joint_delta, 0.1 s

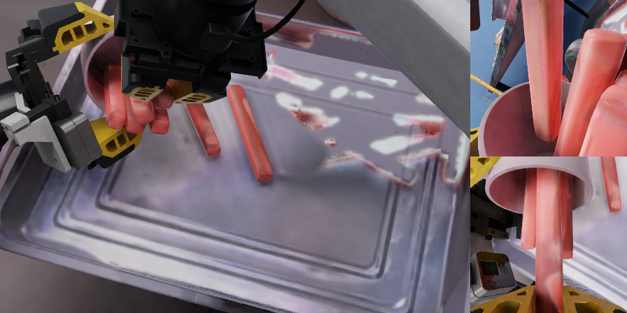R joints 41 115 122 -80 -17 38, 295 93 423, 3 41 -91, 11 -91 -41, 14. L joints 12 100 32 66 77 60, 354 144 362, 43 -90 -1, -48 -22 -85, 84. Camera -2 0 845, 48 7 -87, 3 -100 -6

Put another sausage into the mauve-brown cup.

R482531518515484483499 L500500500500500500490
